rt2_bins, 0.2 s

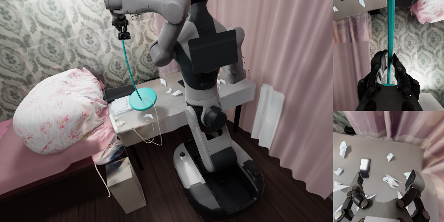R 454 -249 234, 80 10 -59, 14 -99 2, 121. L 233 403 678, 74 -2 -68, 14 98 12, 13. Camera -968 505 915, 76 -18 -62, -34 -93 -14

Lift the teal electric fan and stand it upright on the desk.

0 128 128 128 128 128 128 0 143 95 129 129 128 95 255
